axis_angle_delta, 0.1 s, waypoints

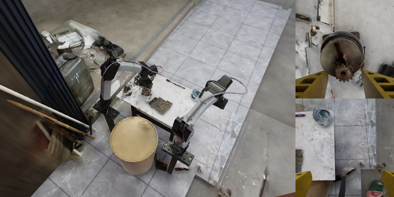R 274 -354 320, 47 0 -88, -1 -100 -1, 94. L 310 140 80, 14 1 -99, 18 -98 2, 45. Camera -443 -361 1172, 50 32 -81, 54 -84 0

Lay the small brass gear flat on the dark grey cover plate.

left position: 0.0 0.0 0.0; rotation: -0.86 0.25 -0.44 1.1; gripper: 1.1
